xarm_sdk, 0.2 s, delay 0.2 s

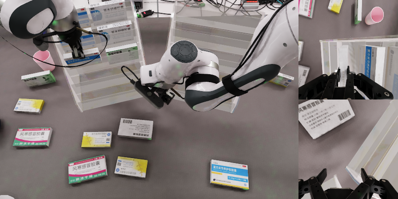R 451 16 54, 22 27 -94, 58 74 35, 88. L 515 269 235, 19 5 -98, 95 25 19, 19. Camera -23 2 799, 52 3 -86, 0 -100 -4
right.set_servo_cartesian([450.6, 16.2, 54.5, 159.8, 0.4, 141.7])
right.set_gripper_position(848)
left.set_servo_cartesian([515.2, 268.9, 235.4, 168.8, 0.1, 104.9])
left.set_gripper_position(180)

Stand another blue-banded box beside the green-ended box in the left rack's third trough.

right.set_servo_cartesian([449.0, 17.1, 44.6, 160.4, -0.1, 141.8])
right.set_gripper_position(850)
left.set_servo_cartesian([523.1, 264.8, 228.0, 168.3, 0.4, 105.2])
left.set_gripper_position(173)
